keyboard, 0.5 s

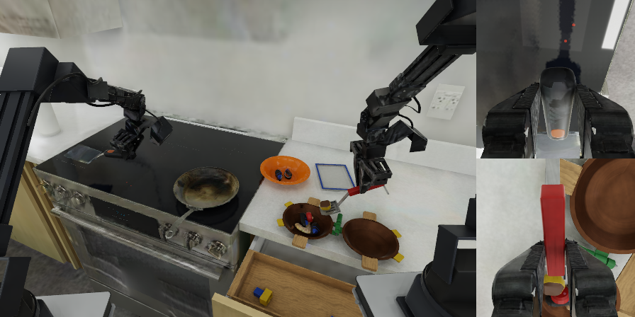R 322 465 577, 15 99 4, 1 3 -100, 16. L -342 472 751, -27 95 17, -32 8 -94, 28. Camera 596, 0 54 84, 100 0 0

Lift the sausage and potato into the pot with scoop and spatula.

R> a5 r4 l3 x16 L> a11 f44 w5 e9 j9 x28
